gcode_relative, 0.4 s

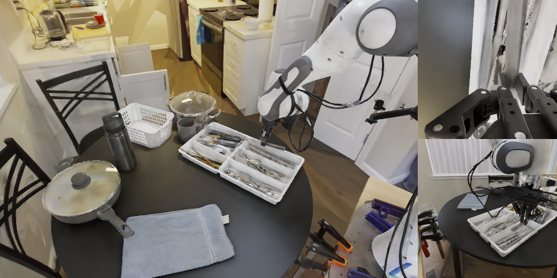R 552 -227 86, 6 1 -100, -19 98 0, 15. Camera 198 559 785, 51 -58 -63, -76 -65 -1

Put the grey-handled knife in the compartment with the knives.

G91 G1 X-32.2 Y-12.7 Z-18.8 A-0.7 B1.2 C-4.0 S0.1
